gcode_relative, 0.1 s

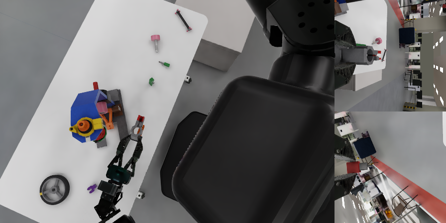R 640 -529 455, 48 -78 -40, 85 30 43, 22. L 288 25 182, 4 -98 -20, -100 -4 0, 26. Camera 161 16 958, 7 -16 -98, -93 -38 0

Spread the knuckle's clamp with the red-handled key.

T1 G91 G1 X-2.4 Y-5.7 Z23.1 A-2.1 B-2.2 C-0.7 S0.0
T2 G91 G1 X0.0 Y0.0 Z0.0 A0.0 B0.0 C0.0 S0.0
